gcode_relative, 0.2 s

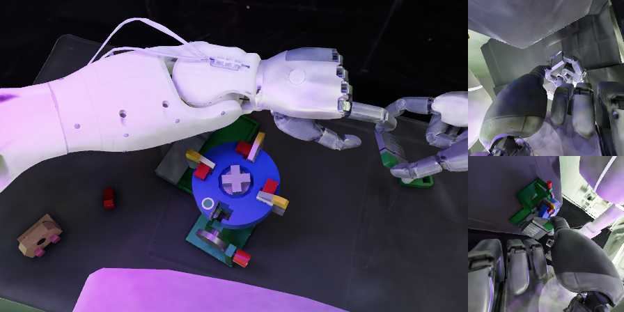R 455 -163 296, -32 55 -77, -94 -23 24, 57, tips -51 -60 202, -50 -129 203, -21 -75 99, -2 -79 92, 15 -87 82. L 460 -114 321, 5 -79 -61, 30 -57 76, 27, tips -46 79 197, -44 114 198, -20 75 102, 0 77 96, 19 83 84. Camera 187 3 796, 38 9 -92, 24 -97 0

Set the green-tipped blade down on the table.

T1 G91 G1 X0.1 Y0.0 Z0.3 A0.0 B0.0 C0.0 S13.9
T2 G91 G1 X0.0 Y0.0 Z0.0 A0.0 B0.0 C0.0 S29.0
